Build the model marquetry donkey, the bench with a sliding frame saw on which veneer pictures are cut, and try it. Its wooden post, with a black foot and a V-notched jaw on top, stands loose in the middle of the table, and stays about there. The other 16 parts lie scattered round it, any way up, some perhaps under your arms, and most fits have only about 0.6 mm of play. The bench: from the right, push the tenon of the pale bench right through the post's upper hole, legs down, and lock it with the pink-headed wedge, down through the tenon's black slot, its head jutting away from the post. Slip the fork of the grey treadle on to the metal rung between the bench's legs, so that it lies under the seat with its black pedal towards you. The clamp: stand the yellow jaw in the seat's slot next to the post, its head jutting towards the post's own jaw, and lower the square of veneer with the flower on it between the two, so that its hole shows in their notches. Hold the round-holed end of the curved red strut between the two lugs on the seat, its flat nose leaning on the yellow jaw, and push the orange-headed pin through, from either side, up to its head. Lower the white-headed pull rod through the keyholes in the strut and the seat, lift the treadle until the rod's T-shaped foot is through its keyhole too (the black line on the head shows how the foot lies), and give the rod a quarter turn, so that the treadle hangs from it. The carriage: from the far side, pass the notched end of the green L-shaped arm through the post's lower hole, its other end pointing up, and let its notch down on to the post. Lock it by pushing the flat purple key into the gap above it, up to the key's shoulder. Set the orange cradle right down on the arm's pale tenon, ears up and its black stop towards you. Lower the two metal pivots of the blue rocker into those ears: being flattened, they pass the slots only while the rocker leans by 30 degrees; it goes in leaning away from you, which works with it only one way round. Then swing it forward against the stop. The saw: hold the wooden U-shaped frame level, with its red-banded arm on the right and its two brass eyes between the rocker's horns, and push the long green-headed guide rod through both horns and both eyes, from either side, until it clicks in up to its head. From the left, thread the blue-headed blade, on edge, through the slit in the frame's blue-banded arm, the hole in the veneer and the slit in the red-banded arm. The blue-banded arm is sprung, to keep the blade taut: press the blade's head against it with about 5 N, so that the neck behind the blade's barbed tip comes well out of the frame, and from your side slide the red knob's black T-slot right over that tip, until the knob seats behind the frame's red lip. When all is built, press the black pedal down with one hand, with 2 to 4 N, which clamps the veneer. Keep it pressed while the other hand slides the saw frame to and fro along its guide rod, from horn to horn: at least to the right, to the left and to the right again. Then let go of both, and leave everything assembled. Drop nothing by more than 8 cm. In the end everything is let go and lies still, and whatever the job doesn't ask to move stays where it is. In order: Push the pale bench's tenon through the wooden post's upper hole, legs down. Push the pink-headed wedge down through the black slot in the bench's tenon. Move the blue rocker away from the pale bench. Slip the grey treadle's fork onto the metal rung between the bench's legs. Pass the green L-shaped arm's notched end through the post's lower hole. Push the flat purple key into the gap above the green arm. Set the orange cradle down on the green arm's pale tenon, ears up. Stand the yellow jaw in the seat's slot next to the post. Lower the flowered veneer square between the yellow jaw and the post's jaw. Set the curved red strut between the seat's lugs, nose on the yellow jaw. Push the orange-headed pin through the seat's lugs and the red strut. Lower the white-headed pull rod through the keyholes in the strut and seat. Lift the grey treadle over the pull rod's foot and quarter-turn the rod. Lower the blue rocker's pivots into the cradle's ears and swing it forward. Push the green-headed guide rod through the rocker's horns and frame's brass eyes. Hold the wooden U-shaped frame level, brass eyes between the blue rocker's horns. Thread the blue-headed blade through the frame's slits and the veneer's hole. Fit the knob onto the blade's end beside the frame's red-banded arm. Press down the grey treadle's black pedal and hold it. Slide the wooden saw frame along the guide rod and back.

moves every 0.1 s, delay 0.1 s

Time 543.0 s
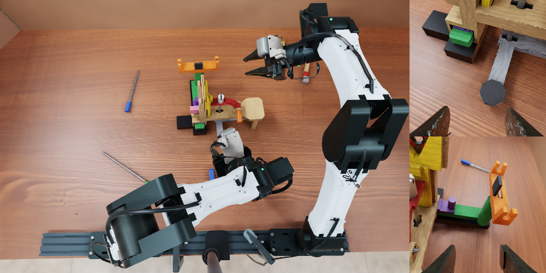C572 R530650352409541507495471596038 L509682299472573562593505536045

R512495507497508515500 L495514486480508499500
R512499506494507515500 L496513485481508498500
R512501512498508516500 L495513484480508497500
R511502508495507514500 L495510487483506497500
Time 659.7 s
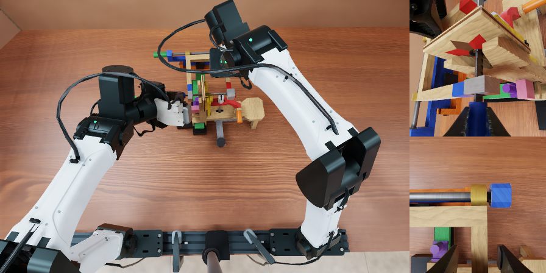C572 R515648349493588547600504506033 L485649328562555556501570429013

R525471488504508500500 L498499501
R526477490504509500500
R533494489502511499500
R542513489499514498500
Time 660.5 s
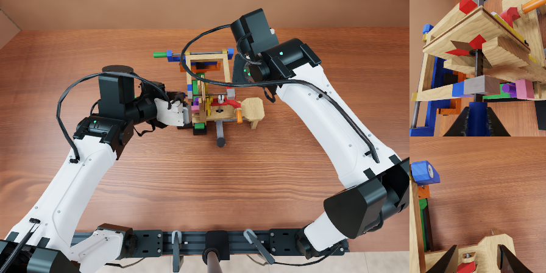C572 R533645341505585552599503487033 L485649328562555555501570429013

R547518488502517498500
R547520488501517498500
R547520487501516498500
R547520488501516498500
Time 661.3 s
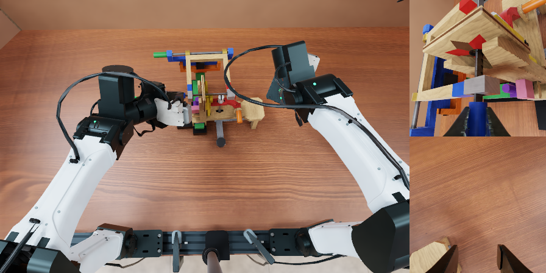C572 R560656333523582552590501457033 L485649328562555555501570429013

R545519485501516498500
R545520483501516497500
R545520482500516497500
R545520481500516497500
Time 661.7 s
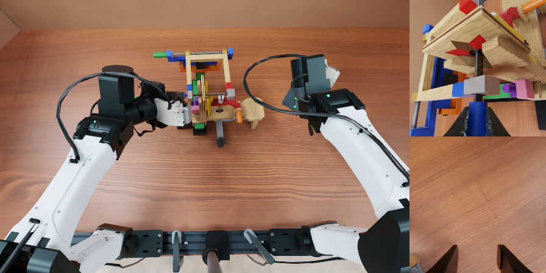C572 R574661329533580549583501444033 L485649328562556555501570429013

R544520481500516498500
R544521480500516498500
R543521479500516498500
R543521479500516498500
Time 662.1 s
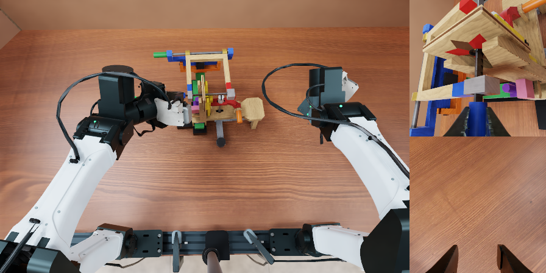C572 R585666325541579546574501433033 L485649328562556555501570429013

R543521479500516498500
R543521478500516498500
R530516482499511498500
R529517482499511498500
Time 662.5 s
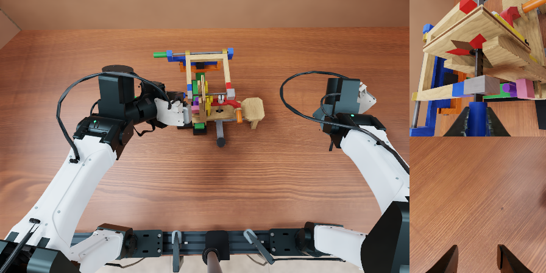C572 R599671319550577540562501421033 L485649328562556556501570429013

R533518482499512499500
R541523477499515499500
R530521481497511499500
R527524479496511499500
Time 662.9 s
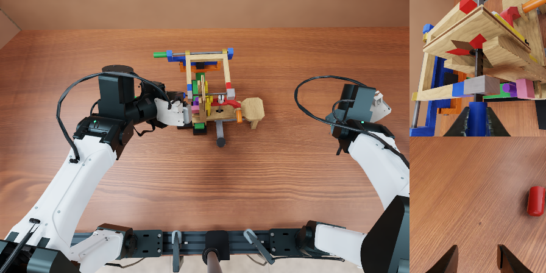C572 R609674315556574537552503414033 L485649328562556556501570429013

R528524479496511499500
R531525476496512500500
R526524477495510500500
R517520482495507500500
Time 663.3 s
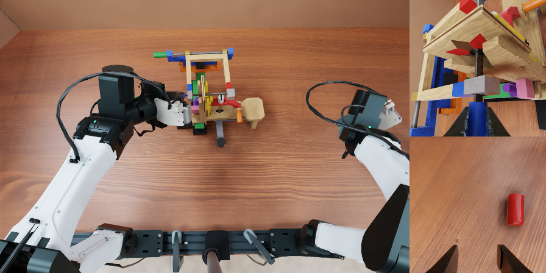C572 R618677312560573531542504409033 L485649328562556556501570429013

R513519484496506500500
R513518484496506501500
R513518482495506501500
R511517483495505501500
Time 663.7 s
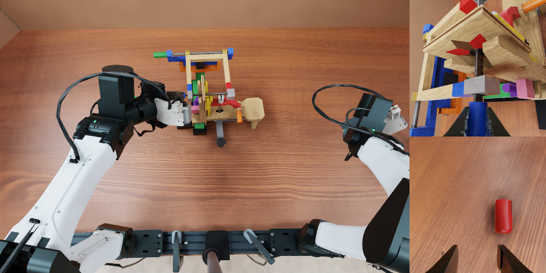C572 R622679309562573529538504408033 L485649328562556556501570429013

R510517485496504501500
R510517485496504501500
R509518485495504501500
R508517485495504501500
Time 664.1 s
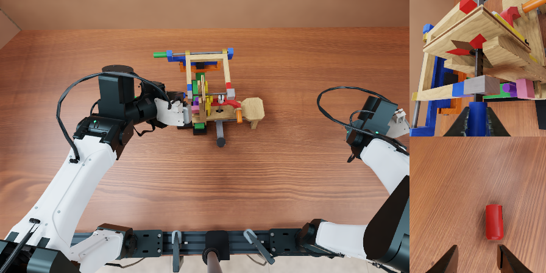C572 R624680308564572527535505406033 L485649328562556556501570429013

R505516487495503501500
R504515488495502501500
R502514489495502501500
R502514489495502501500
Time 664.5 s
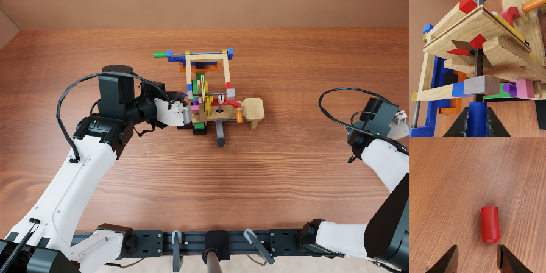C572 R625681307564572526534505406033 L485649328562556556501570429013

R502514489495502501500
R502514489495502501500
R502511491496501501500
R501505495
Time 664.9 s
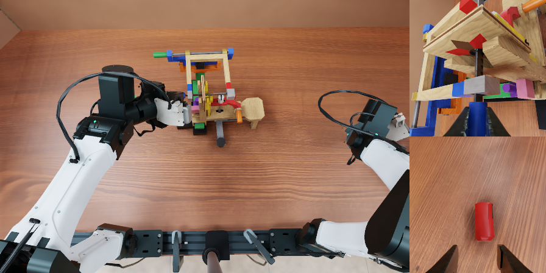C572 R626684305564574523532501405033 L485649328562556556501570429013

R501501498
hold
hold
R504506501501500501514
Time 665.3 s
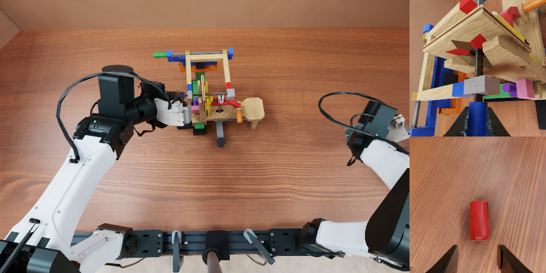C572 R626684304564574522532501405033 L485649328562556556501570429013

R507512502502499501514
R508517502502498502507
R506520502501497504500
R504519504501496504500
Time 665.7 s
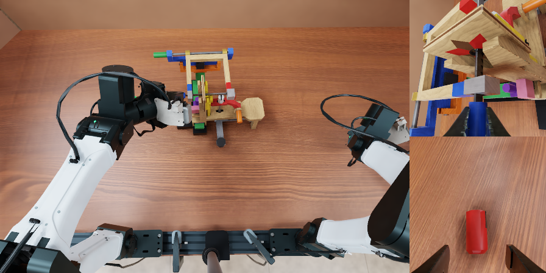C572 R630688305565572523531503405047 L485649328562556556501570429013

R502516505500496504500
R500514505500497504500
R500511506501497503500
R501509507502498502500
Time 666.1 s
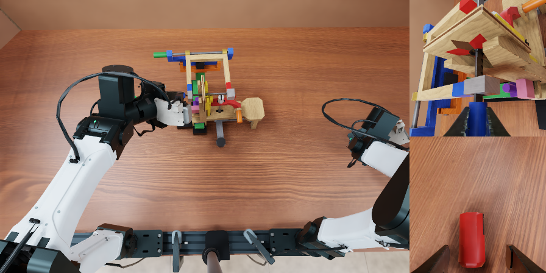C572 R632692305564573523532503405047 L485649328562556556501570429013

R500506506501498502500
R500507505501498503500
R501506506502498502500
R501506507502498502500
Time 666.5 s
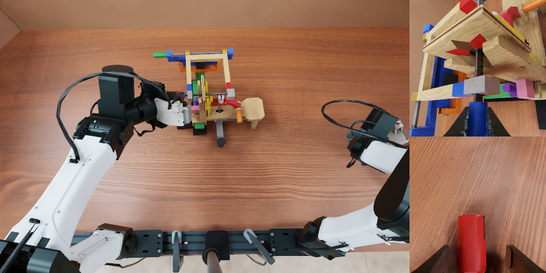C572 R633695305564573523532503405047 L485649328562556556501570429013

R499504506501497502500
R498502506501498502500
R499500507502498502500
R499500506502498502500
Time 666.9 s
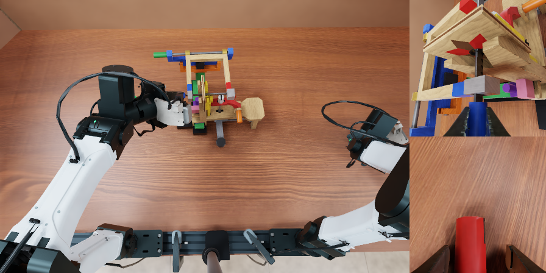C572 R633696305564574523532502405047 L485649328562556556501570429013

R499500506502498502500
R498500506502498502500
R498500506502498502500
R498499506502499502500
R499499506
R499499505
R499499503
hold
